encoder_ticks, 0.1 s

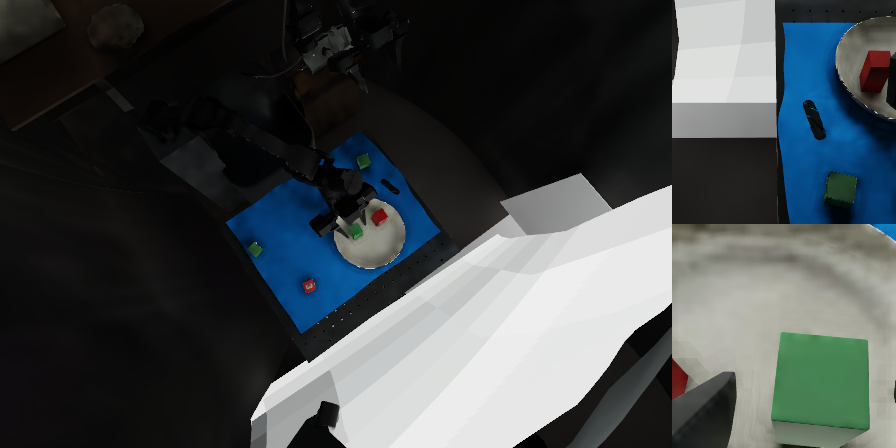R joints 32 141 117 -21 22 21, 572 26 55, 74 3 -67, 3 -100 0, 55. L joints -1 69 74 -44 1 -1, 352 244 281, 78 -2 -63, -2 -100 1, 86. Camera 681 -114 1046, -15 10 -98, 58 82 0
2407,3656,3376,1805,2294,2283,55,2039,2837,2895,1548,2054,2042,86

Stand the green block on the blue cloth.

2406,3663,3383,1807,2293,2277,56,2039,2837,2895,1548,2054,2042,86
